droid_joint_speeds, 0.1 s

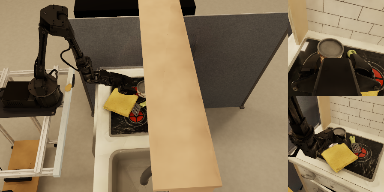R joints 11 19 61 4 -57 -10, 307 50 64, 90 10 -42, 18 -97 17, 56. Camera 357 -598 871, 0 60 -80, 100 0 0

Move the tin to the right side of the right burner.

[0.07, 0.61, -0.09, 0.01, -0.82, 0.48, 0.00]
